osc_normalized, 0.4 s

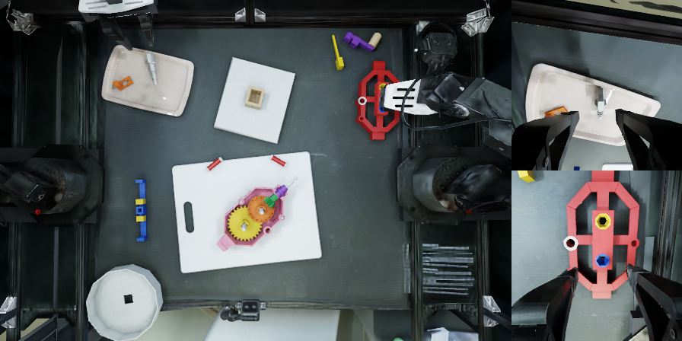R 196 -333 95, 29 2 -96, -2 -100 -3, 50. L 338 264 71, -31 -5 -95, 14 -99 1, 42. Camera 15 -8 701, 3 -1 -100, 0 -100 1

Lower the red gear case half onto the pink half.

[0.026, -0.021, -0.053, -0.023, -0.006, -0.048, -0.62, 0.000, 0.000, 0.000, 0.000, 0.000, 0.000, -0.39]
